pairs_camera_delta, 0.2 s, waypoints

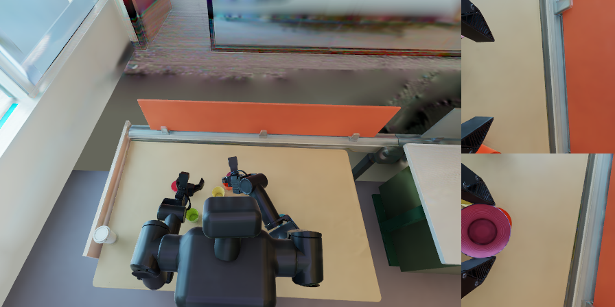R 10 140 1411, -9 0 100, 98 -15 8, 76. L -219 139 1433, 14 -40 91, 99 15 -8, 103. Camera 1481, -1 -49 -87

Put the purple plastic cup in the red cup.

R: position x=-22 y=-16 z=+21 rotation rx=+0.2 ry=+1.5 rz=+2.0 grip=-11
